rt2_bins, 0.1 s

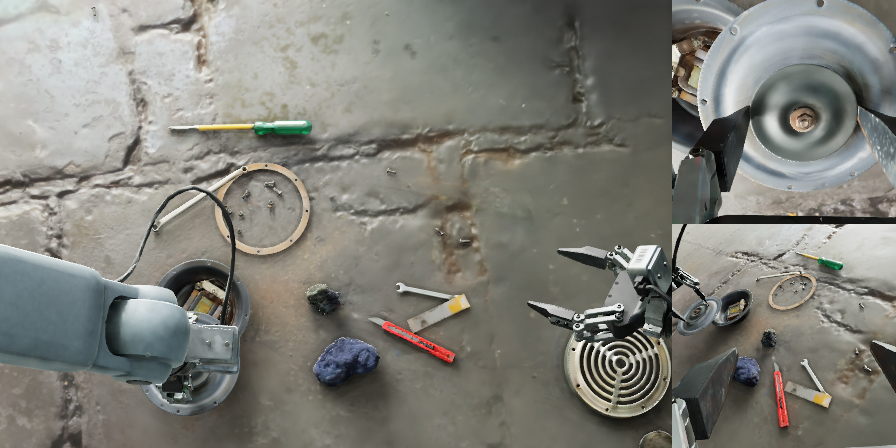R 357 -238 237, 29 84 -46, 83 -46 -33, 86. L 234 199 81, 0 -1 -100, -100 -4 0, 68. Camera 136 -5 1332, 24 2 -97, 8 -100 0

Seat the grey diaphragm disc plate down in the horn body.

0 128 128 128 128 128 128 36 135 127 128 128 129 128 188
